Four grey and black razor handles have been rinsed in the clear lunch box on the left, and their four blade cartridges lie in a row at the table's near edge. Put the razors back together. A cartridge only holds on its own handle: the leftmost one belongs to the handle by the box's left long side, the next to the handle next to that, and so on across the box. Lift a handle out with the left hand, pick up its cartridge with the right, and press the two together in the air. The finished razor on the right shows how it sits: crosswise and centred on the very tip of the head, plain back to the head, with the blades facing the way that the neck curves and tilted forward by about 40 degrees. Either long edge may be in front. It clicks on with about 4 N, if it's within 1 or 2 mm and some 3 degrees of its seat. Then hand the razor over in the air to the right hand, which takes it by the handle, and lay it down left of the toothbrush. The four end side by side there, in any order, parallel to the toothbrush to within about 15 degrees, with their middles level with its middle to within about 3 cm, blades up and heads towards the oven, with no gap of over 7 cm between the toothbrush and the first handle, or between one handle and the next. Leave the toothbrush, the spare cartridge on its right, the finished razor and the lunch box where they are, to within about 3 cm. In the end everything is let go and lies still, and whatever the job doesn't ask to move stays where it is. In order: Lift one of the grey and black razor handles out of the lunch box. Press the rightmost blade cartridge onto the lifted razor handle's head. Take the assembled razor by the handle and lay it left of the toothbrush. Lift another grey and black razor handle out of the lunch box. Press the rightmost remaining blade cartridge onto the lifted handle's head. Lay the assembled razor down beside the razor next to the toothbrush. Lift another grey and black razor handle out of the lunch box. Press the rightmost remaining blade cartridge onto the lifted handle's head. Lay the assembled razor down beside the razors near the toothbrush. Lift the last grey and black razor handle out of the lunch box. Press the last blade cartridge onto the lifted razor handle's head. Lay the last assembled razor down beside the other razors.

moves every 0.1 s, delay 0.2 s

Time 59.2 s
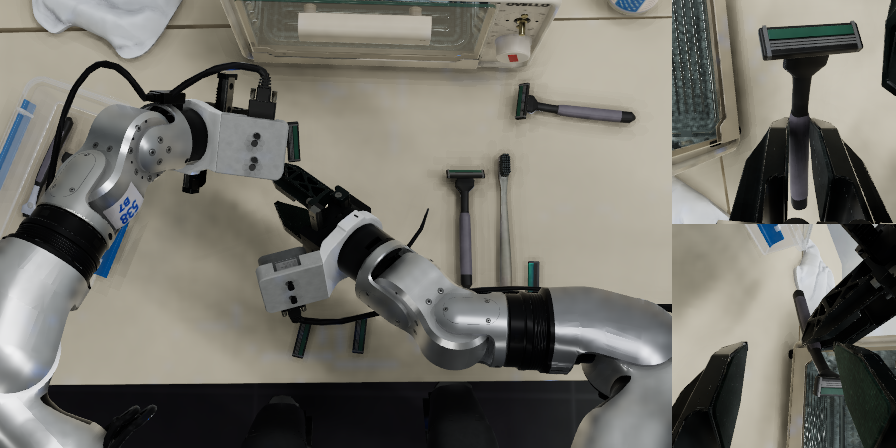C581 R478687288430542559492414551048e554665250 L479691302545585528488536408011e441638248

R511508502506500477500 L511497505489480496491
R513509501506500478480 L511497504489480495491
R515509500506500478480 L511496505489480495491
R517508500506499478489 L510496505489479495491
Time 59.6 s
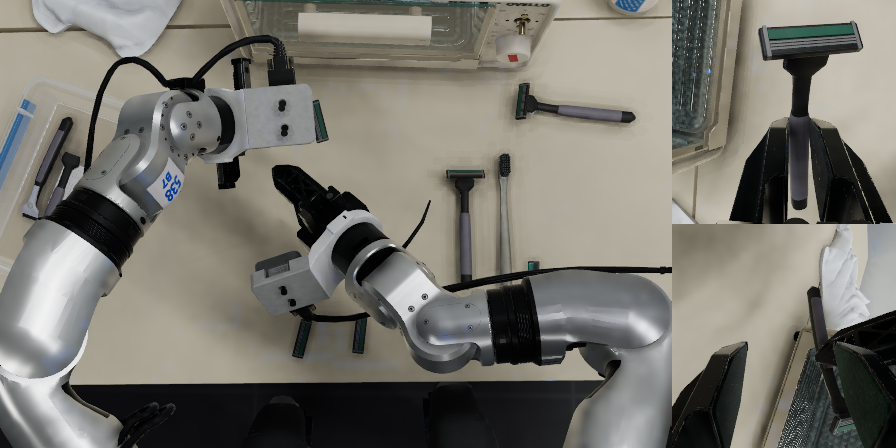C581 R481690288442555560467417544044e550659254 L484691304544586525511522403011e446637251

R516506499506499477500 L511496505490479495491
R516504499505500477500 L513497503491480495491
R517502501505501477500 L516498501491481496491
R520501504504503477500 L519499498491482497491
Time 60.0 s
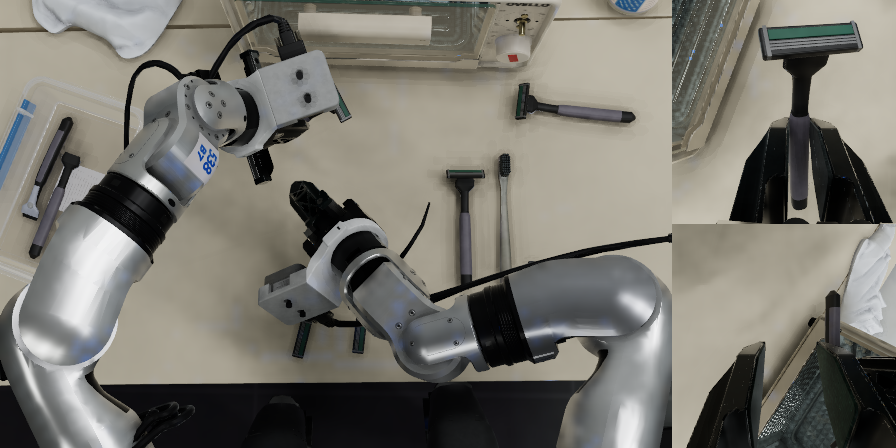C581 R485693287456565562445426538028e547652257 L489690305544587524535508407011e452637253

R521500506503504477500 L521499497492482498491e516505505
R522498506503505478500 L521498496493483497491e515506505
R524497506503507478500 L522499496493483497491
R524496506504508479500 L521498496494485497491
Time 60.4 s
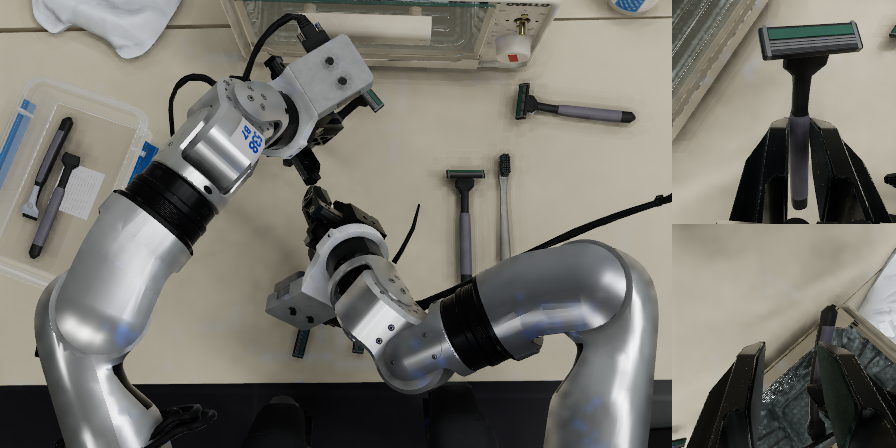C581 R490694286474571565426442534028e540644259 L497690304542587524554497416011e458638256

R521496506504507482500 L518499497494487497491
R519496507504507485500 L513498498496489497491
R514496507503506491500 L507500500497493499491
R512496506504505493500 L505499499498495499491
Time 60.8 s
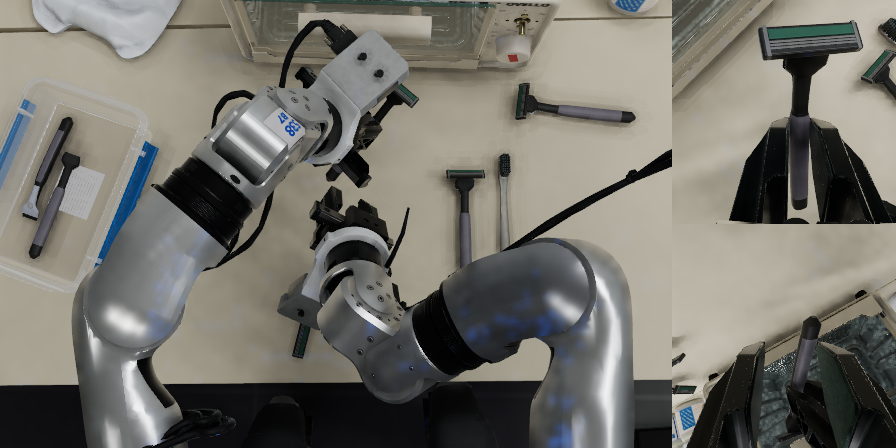C581 R495693286492573568416458535028e534638259 L504690303542587524566489425011e463640257

R511495505504505493500 L505499499498495500491
R510494505504504493500 L506498499498495499491
R510494504504504493500 L506499499498495499491e505508501
R511495504504505493500 L506498500499495499491e504509501
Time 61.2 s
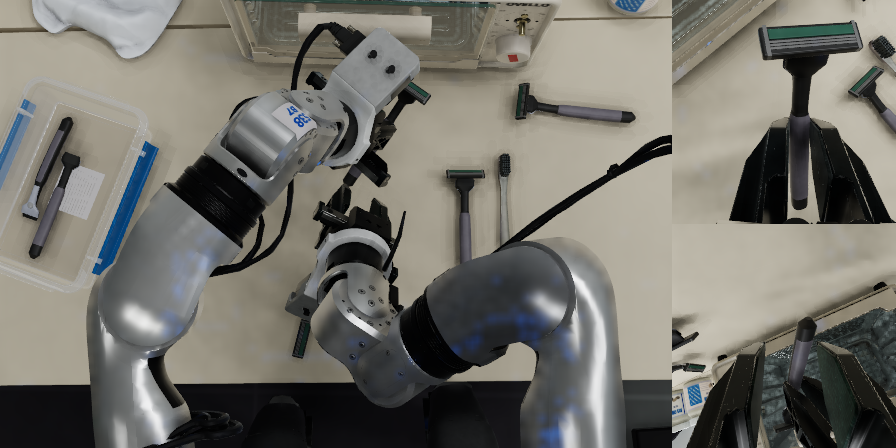C581 R498693287503571570413467537028e530636258 L508689302542587524571484432011e465640257

R510495504505504493500 L505497500499495500491
R509495505504504495500 L502497502500496500491
R507495505503503497500
R505496505502503499500
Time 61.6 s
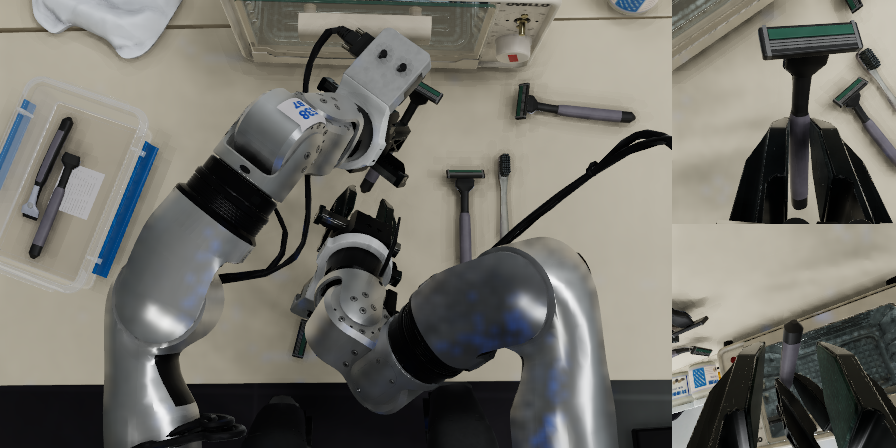C581 R500692286510569572412473538028e528635258 L511689301543587524575481437011e467643257

R504497505502503500500
R504497505502502500500
R504497505502502500500
R503497505
R502498504
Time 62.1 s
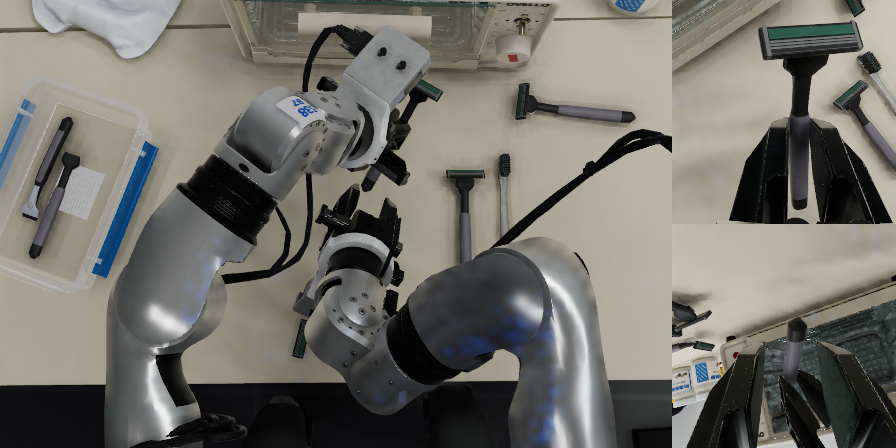C581 R501692287511568572412474539028e527635257 L511688302543587525576481438011e468643257

R501498502
hold
hold
hold
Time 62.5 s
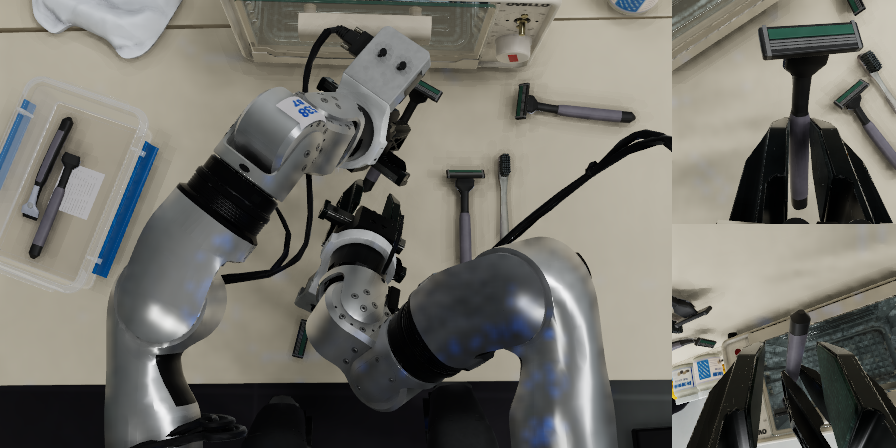C581 R502691288513567573412473540028e528634257 L511689302542587525576481438011e468643257

hold
R499500505500498502500
R499501509500496503500
R498502507500496503500
R497505504499497502500
R498507504
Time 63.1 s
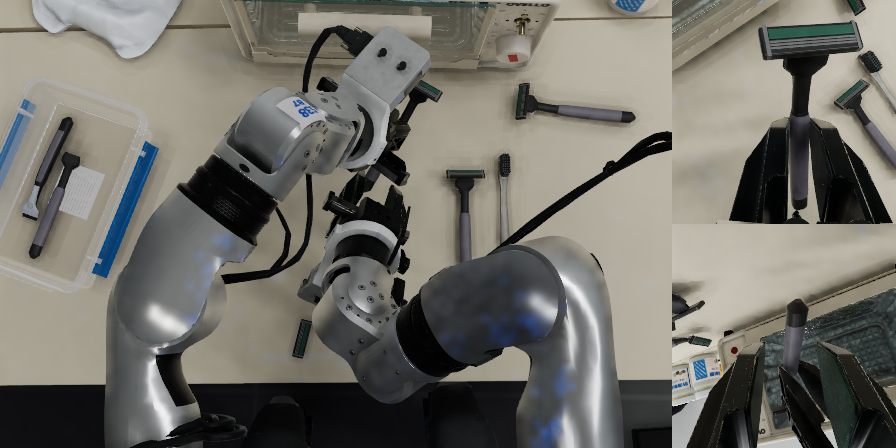C581 R502691290510567574412471538028e530634258 L511689302542587525576481438011e468643257

R499508506
R499506504
R500506504
R500507504
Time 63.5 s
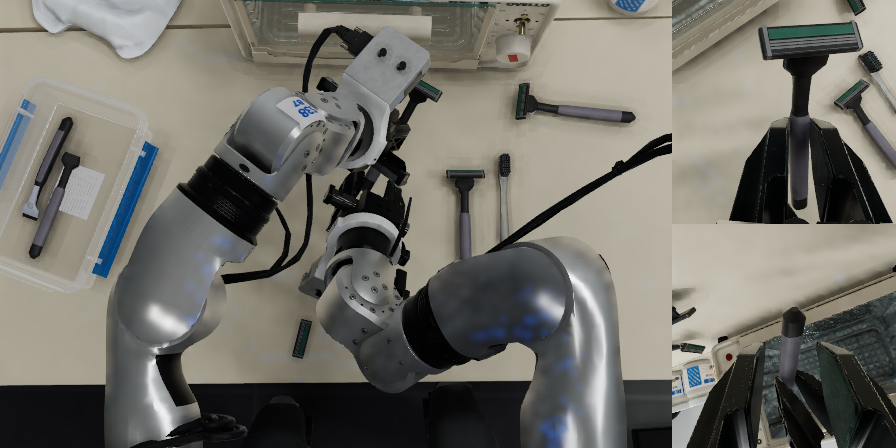C581 R502692292508567573412470537028e531635258 L511689302542587525576481438011e468643257

R500506503
R499503502
R498502500500499500472
R499502499500499500472
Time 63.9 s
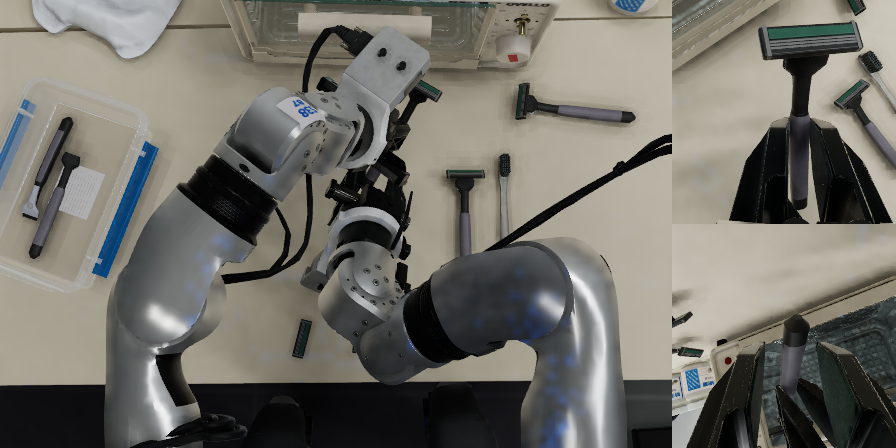C581 R502694293508567573412470537028e531637258 L511689302542587525576481438011e468643257

R499502499500499500486
R498502499499499500488
R499502499499499500488
R499502499499499500488
